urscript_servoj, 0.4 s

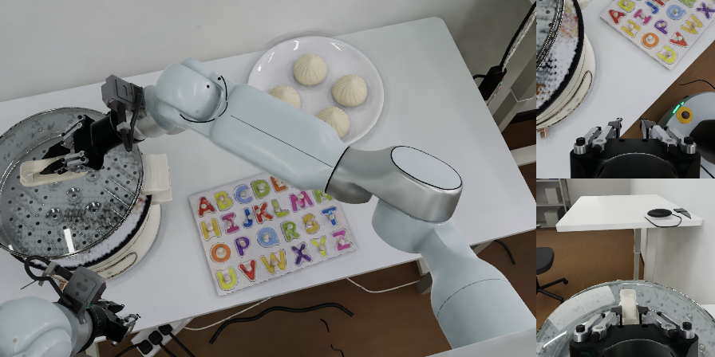R joints 4 89 -39 51 39 -20 -45, 592 286 271, 6 87 -48, 100 -7 -1, 21. L joints 119 31 -51 -125 -94 27 -13, 350 220 137, 22 -22 -95, -71 -70 0, 25. Camera 118 33 1071, 40 -11 -91, -26 -96 0
servoj([0.0738, 1.5483, -0.6783, 0.8816, 0.6743, -0.3511, -0.7847]) # right
rq_move(192) # right
servoj([2.0843, 0.5360, -0.8855, -2.1812, -1.6340, 0.4767, -0.2217]) # left
rq_move(179) # left

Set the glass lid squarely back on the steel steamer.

servoj([0.0750, 1.5483, -0.6738, 0.8845, 0.6783, -0.3470, -0.7855]) # right
rq_move(255) # right
rq_move(178) # left
